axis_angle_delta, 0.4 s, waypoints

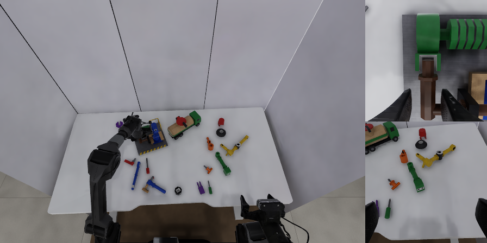R 99 -300 247, 85 9 -52, 7 -100 -5, 100. L 462 231 59, 17 7 -98, 38 -93 0, 30. Camera -105 -28 1071, 56 1 -83, 2 -100 -1

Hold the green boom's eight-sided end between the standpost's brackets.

right position: 0.0 0.0 0.0
left position: -2.0 -1.0 5.0; rotation: 0.21 -0.40 -0.89 6.5; gripper: 4.5
